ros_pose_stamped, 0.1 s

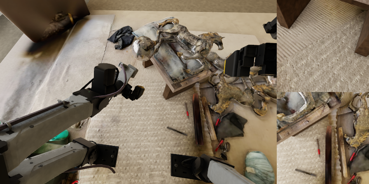R 274 -260 437, 44 1 -90, 1 -100 -1, 94. L 323 79 228, 63 -49 -61, -57 -82 7, 94. Camera 61 1 696, 42 9 -90, 12 -99 -5
right_pose: {position: {x: 0.2735, y: -0.2603, z: 0.4371}, orientation: {x: -0.974, y: -0.003, z: -0.228, w: 0.004}}
right_gripper: {position: 0.0940}
left_pose: {position: {x: 0.3227, y: 0.0789, z: 0.2276}, orientation: {x: 0.861, y: -0.252, z: 0.411, w: 0.163}}
left_gripper: {position: 0.0940}

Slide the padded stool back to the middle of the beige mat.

right_pose: {position: {x: 0.2736, y: -0.2603, z: 0.4372}, orientation: {x: -0.974, y: -0.003, z: -0.229, w: 0.004}}
left_pose: {position: {x: 0.3203, y: 0.0451, z: 0.1957}, orientation: {x: 0.835, y: -0.294, z: 0.418, w: 0.204}}
